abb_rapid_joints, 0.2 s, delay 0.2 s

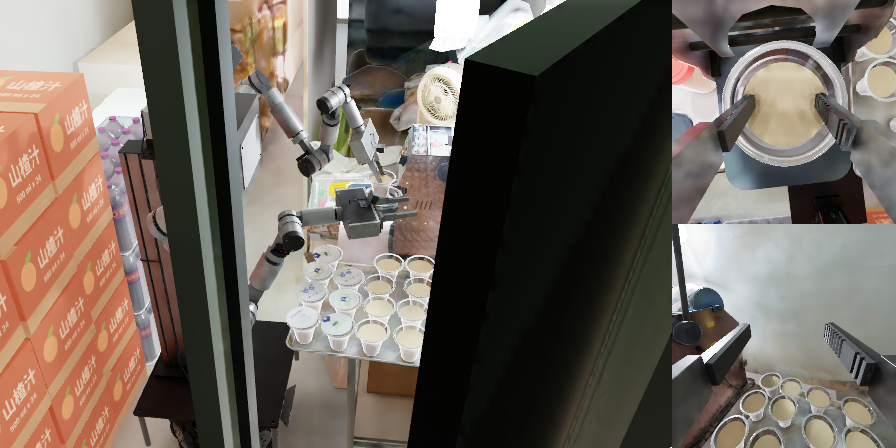R joints 125 -88 -91 -119 20 64 -5, 539 -207 412, 95 30 0, 30 -95 -3, 61. L joints -130 -108 129 -117 3 138 -34, 457 214 253, 42 -4 -91, -10 -99 0, 50. Camera 493 -1561 1277, -8 82 -56, 99 10 0
T_ROB_R: MoveAbsJ [124.6,-87.8,-90.9,-118.7,20.2,64.2,-5.0], vmax, fine, tool0;
T_ROB_R: g_MoveTo 60.8;
T_ROB_L: MoveAbsJ [-129.6,-107.7,128.6,-116.9,3.5,138.0,-33.6], vmax, fine, tool0;
T_ROB_L: g_MoveTo 50.3;

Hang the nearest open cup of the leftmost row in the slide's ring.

T_ROB_R: MoveAbsJ [134.5,-90.2,-95.0,-105.1,22.2,51.9,-7.8], vmax, fine, tool0;
T_ROB_R: g_MoveTo 51.9;
T_ROB_L: MoveAbsJ [-120.8,-105.0,132.3,-115.1,9.0,129.2,-37.9], vmax, fine, tool0;
T_ROB_L: g_MoveTo 52.7;
